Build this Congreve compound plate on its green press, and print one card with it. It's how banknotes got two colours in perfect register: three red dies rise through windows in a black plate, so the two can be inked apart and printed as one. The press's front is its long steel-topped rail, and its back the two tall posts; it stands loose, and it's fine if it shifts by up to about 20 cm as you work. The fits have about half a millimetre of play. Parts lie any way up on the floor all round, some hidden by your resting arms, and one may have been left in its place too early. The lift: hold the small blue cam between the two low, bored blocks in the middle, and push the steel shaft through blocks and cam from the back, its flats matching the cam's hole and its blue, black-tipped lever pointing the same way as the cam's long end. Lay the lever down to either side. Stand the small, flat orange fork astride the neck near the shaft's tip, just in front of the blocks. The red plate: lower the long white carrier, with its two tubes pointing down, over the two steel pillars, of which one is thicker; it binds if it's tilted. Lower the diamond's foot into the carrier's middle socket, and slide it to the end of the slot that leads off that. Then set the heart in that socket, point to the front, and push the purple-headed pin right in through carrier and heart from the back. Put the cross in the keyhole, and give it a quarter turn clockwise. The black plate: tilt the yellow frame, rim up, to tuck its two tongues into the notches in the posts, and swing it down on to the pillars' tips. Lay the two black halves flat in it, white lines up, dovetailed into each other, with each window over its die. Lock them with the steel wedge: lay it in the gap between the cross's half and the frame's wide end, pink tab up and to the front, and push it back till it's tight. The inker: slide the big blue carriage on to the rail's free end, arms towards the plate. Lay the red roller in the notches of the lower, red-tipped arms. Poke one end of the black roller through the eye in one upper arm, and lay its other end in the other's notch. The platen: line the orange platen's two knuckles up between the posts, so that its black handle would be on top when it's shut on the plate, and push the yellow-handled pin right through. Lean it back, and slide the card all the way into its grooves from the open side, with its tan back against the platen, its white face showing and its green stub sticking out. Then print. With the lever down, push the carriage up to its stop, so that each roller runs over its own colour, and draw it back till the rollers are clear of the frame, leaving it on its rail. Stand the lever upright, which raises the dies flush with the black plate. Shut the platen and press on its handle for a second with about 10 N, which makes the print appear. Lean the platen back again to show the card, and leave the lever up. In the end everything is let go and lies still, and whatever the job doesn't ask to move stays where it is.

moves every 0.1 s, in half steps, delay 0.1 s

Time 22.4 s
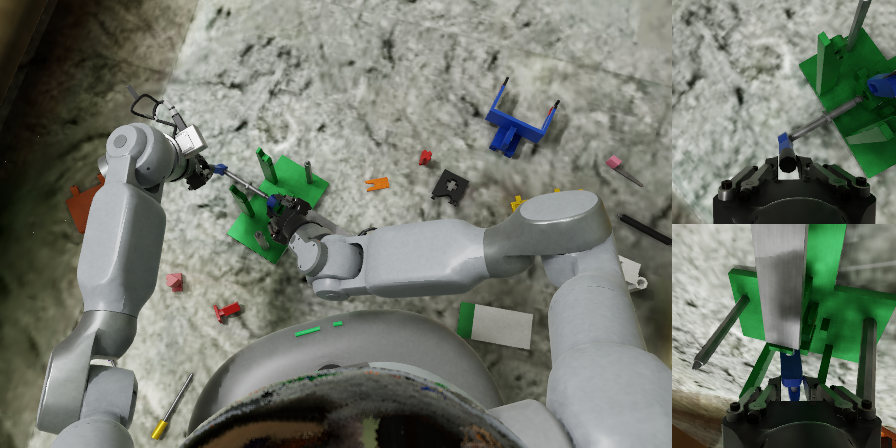C576 R467794336458571557448533421024e578696292 L436794352513596526549516414019e422709243

R509514494
R510514492
R510514492
R510514492
R510514492
R510514492
R510514492
R510514492
R510514492
R512508492499500504490
R512502490502498509490
R514498490506498511490
R512492492506498511490
